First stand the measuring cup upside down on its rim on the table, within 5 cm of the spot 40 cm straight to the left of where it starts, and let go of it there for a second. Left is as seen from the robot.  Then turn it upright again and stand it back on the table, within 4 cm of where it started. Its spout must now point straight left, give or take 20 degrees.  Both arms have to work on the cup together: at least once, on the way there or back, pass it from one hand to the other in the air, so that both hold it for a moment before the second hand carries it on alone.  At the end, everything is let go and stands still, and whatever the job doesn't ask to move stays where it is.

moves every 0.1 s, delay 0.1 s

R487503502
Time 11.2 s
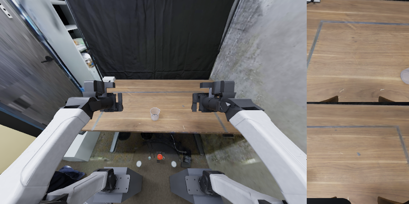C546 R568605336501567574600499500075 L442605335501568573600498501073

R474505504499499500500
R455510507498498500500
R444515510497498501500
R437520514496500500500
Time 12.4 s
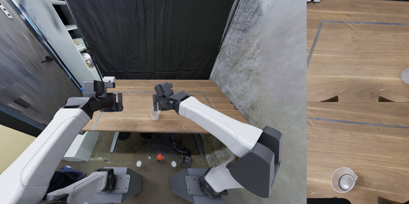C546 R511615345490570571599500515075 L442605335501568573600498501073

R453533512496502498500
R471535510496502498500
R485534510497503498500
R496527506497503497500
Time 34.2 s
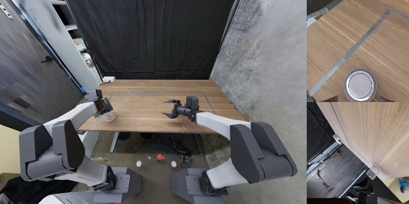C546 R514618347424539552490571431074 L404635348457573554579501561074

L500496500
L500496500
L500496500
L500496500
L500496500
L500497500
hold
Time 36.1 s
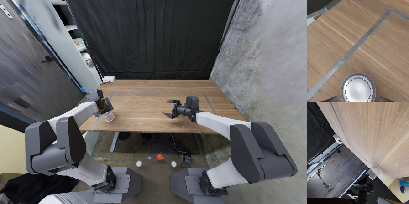C546 R514618347424539552490572431074 L403637351457572554579501561074

L492514513
L491516513
L491516512
L492514509
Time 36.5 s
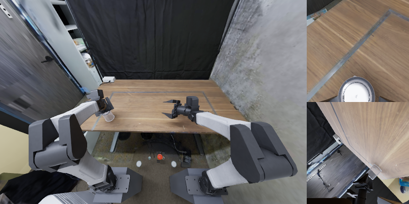C546 R514618347424539552490572431074 L403638353457572554579501562074

L493512508
L494510508
L495511507
L495511507
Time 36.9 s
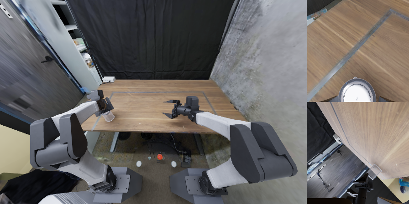C546 R514618347424539552490572431074 L402639354457572554579501562074

L496510505
L498506504
L500501503
L501498503
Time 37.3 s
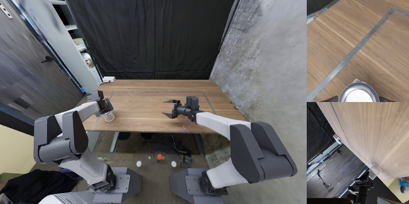C546 R514618347424539552490572431074 L400642355456572553579502562074

L501499501
hold
hold
hold
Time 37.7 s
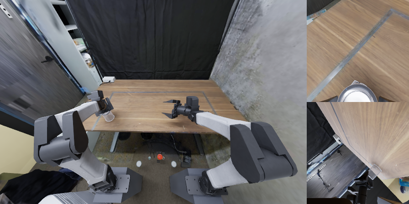C546 R514618347424539552490572431074 L400641355457572555579501561074

L501501499499500499480
L500501499499500499480
L500501499499500499488
L500501498499499500490
L500501498499499500490
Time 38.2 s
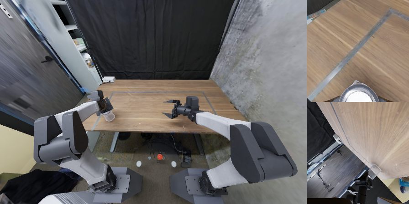C546 R514618347424539552490572431074 L400641356457572555579501561065

L500502498499499500490
L501502498
L501502498
L504489498500500498490
L507476499500501496490
L524464500505506488490
L541457501509509480490
L559460497513513472490
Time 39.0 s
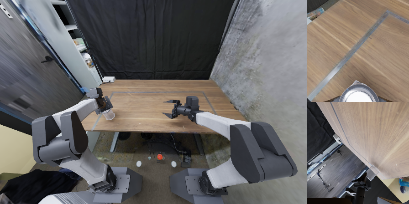C546 R514618347424539552490572431074 L403637357462574556581497559065

L569461497515515467490
L574464499517516464490
L577471497516517463490
L579477495514518462490
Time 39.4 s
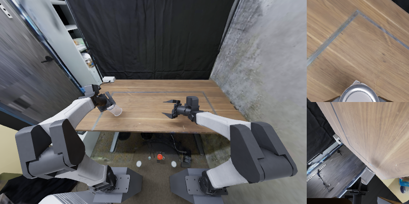C546 R514618347424539552490572431074 L419626358491571570582466546065

L580476497516519462490
L581469501518519462490
L580463501521519462490
L578458502522518462490
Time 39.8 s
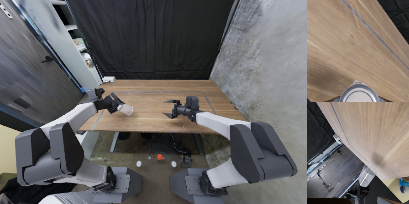C546 R514618347424539552490572431074 L440625357527561575569434529065

L576455501523518462490
L575453501523517463490
L575453501523517463490
L571460500520516467490
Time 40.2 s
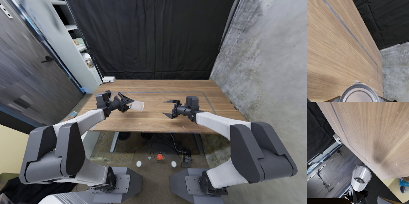C546 R514618347424539552490572431074 L462618359555533577544410507065

L566469498516514470490
L551475495512509479490
L538478494510505485490
L521481494508502491490
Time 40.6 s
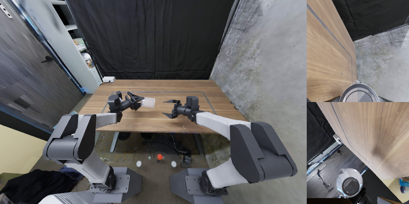C546 R514618347424539552490572431074 L482613360570508571519402492065

L509488496505499494490
L502496498502498496490
L500501498501498498490
L500503498
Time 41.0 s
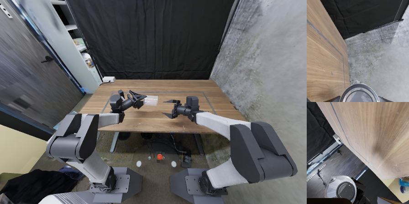C546 R514618347424539552490572431074 L485608359573500569514402485065

L501504497
L501503498
L501502498
hold
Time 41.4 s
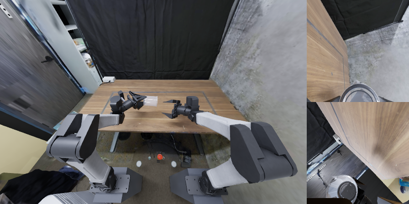C546 R514618347424539552490572431074 L485609359572500570514402485065

hold
hold
hold
R492500503501499499495
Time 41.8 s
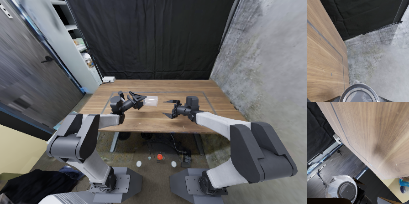C546 R514618347424539552490572431074 L485609359571499570513402485065

R484500506502499499495
R477500511502499498491
R472498513503499498491
R478494513504500499495
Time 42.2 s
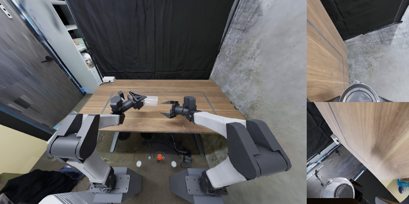C546 R510620348424541551492572431059 L485609359571499570513402485065

R483494513504501500496
R486495512502502500491
R486496511
R487495509502501501507
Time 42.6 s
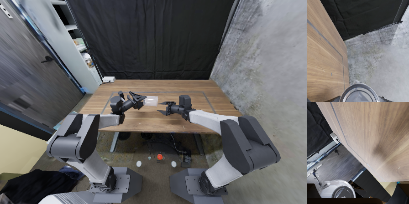C546 R504621350424541551494573432048 L485609359571499570513402485065

R490495508
R491495508
R490495508
R488494508
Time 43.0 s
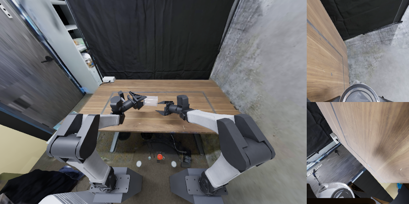C546 R502621351425541551493573432050 L485609359571499570513402485065

R489494507
R492494506
R495494505
R497494505
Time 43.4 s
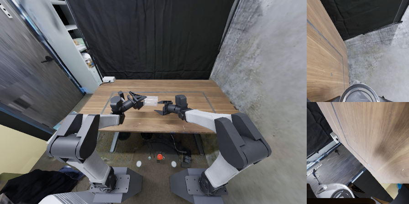C546 R499621352424540552493574433050 L485609359571499570513402485065

R497494505
R497495504
R497497502
hold
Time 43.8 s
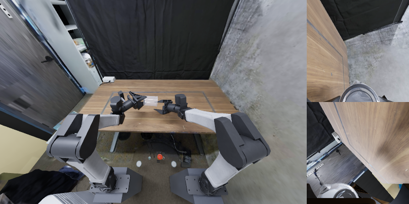C546 R499620353424539552493574434050 L485609359571499570513402485065

hold
hold
hold
R501500500500500499495
R501500500500500499495
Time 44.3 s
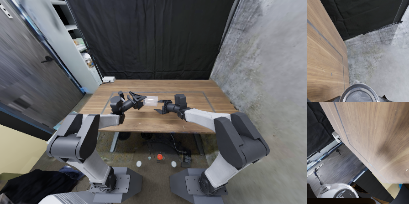C546 R498620353424539552492574433049 L485609359571499570513402485065

R501500500500500499491
R501501499499500499491
R501502499499500499491
R501502498499500500491
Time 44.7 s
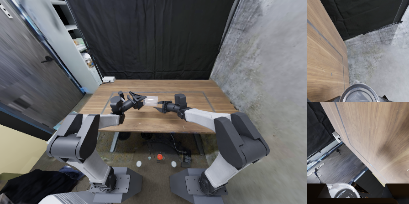C546 R498619353424539553492575434031 L485609359571499570513402485065

R501502498499500500491
R501502498499500500491
R501502498499500500492
R501502499499500500491
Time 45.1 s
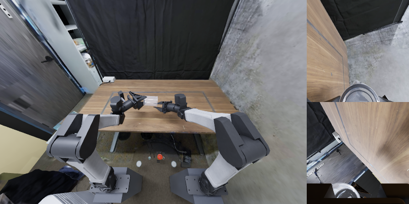C546 R498619353425539553492574434013 L485609359571499570513402485065

R501501499499500500495
R501501499499500500495
hold
hold
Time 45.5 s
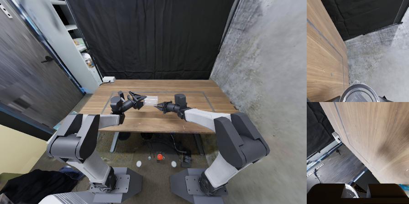C546 R498620353425539553493574434005 L485609359571499571513402486065

hold
R500501498500500500505
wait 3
L500500500500500500514
L500500500500500500510
L500500500500500500508
hold
R504499503500501500500
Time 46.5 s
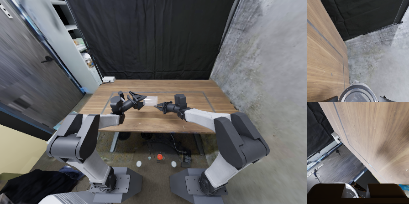C546 R498620353425540552493574433004 L485609359571499571514402485075

R509498506500502500500
R517497511500505500500
R526497516500507500500
R528499517505503496500
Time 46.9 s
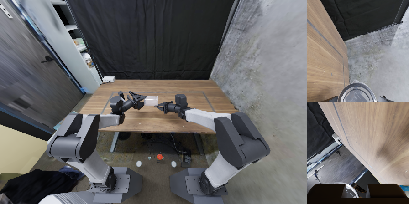C546 R501621354426540554491574433004 L485609359571499571514402485074

R526500516509498491500
R515501511516489484500 L495500495
R504500508521481479500 L489500490
R497502505525475476500 L482499483
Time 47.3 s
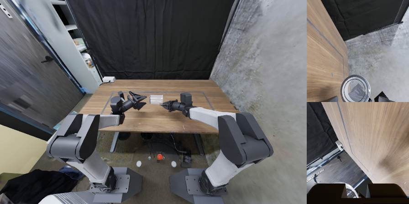C546 R509621359430542558498579439004 L485610358571500571514402486074

R495508501525473474500 L478496480
R496514498524472472500 L476494481
R496515497523472471500 L478493482503501499500
R495515497523471471500 L484494485503501499500
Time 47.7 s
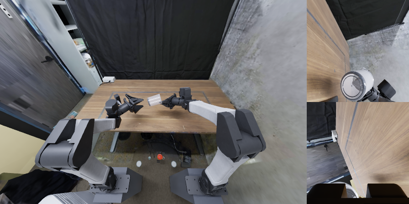C546 R509621361429546553530588463004 L479611352570501571514402489074

R495514497524471471500 L487493487503501499500
R494516497524471471500 L492492491504501500500
R495517497524471471500 L495491495504501500500
R497518500524473470500 L496492498504501500500
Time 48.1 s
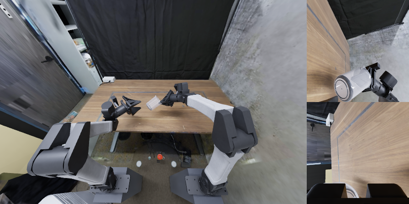C546 R508622361428553546557582496004 L476611349571501571513402489074

R499517501524473470500 L497494499503501500500
R500517502525474469500 L496495500503500500500
R500516503525474469500 L496494500503500500500
R500516505525474469500 L497495501503500500500
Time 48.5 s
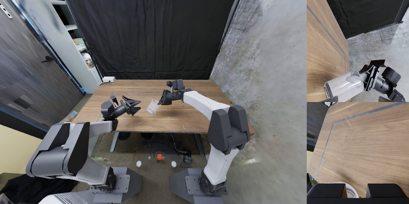C546 R507625360432561542573561531004 L476610348571501570513402488074

R501516506525474469500 L498495500
R502517507525475471500 L500496500
R502518508524476472500 L500497501
R503520509521480476500 L500498501
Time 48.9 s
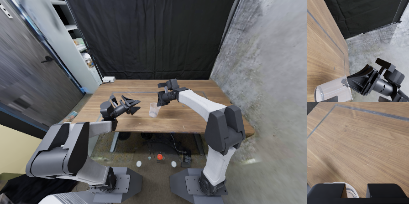C546 R506628360439568541574530560004 L475610348571500570513402486074

R502524508518482478500
R503528507512488484500
R503531507508492489500
R501524509506495494500
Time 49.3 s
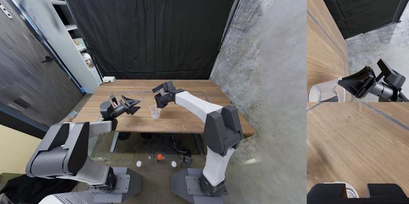C546 R506633360445572542566508574004 L475609348571499570513402486074

R499516511506497496500
R497509511505498498500
R497506511505498499500
R496506509504498499500
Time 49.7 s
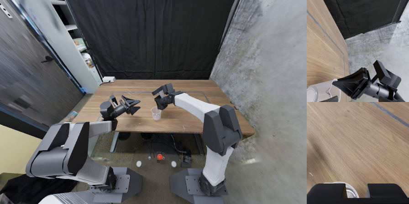C546 R507636360447573542565504576004 L475609348571499570513402486074

R497507508503498499500
R497507506502498499500
R498505504
R498501502
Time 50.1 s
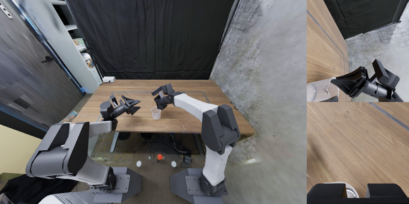C546 R507638362446573543564502577004 L475609348571499570513402486074

R498498501
R498497501
R499497501
R500498500
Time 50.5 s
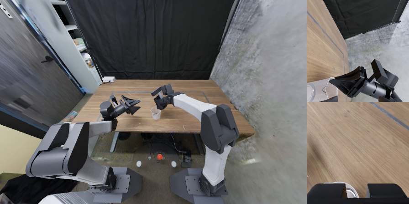C546 R506638362446573543563501577004 L475609348571499570513402485074

R500498501
R500498500
R500498500
R500498501
R500498501
R500498500
R500498500
R500498500
R500498500
R500498501
R500498501
R500498500
R499500501501499502500
R497503501502497503500
R497504501502497504500
R495507499502495505500
R495512496502493506500
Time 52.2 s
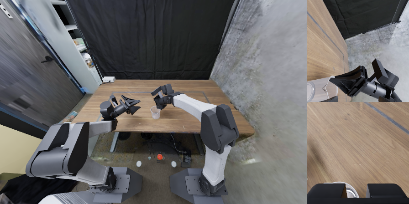C546 R505637364445571544563501578004 L475609348571499570513402485074

R496513494501493505500
R498513495500495504500
R500511498500497503500
R500512498500497502500
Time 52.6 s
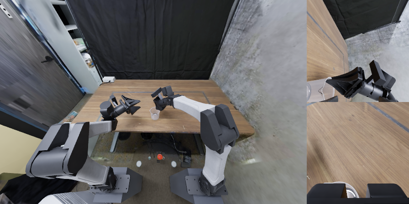C546 R504640363441568543560501580004 L475609348571499570513402485074

R502516497
R502520495
R503522495
R503524495497498501500
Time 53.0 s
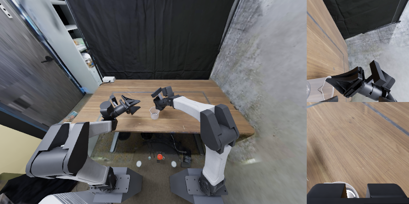C546 R503640364440567544559500581004 L475609348571499570513402485074

R503524495497499501500
R500500500500500500500
R500500500500500500500
hold
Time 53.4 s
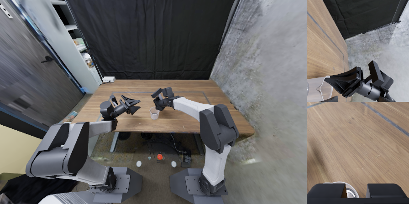C546 R503641364439566544559500581004 L475609348571499570513402485074

R502501500
R502501500499500500540
R502501500499500500540
R501501500499500500540
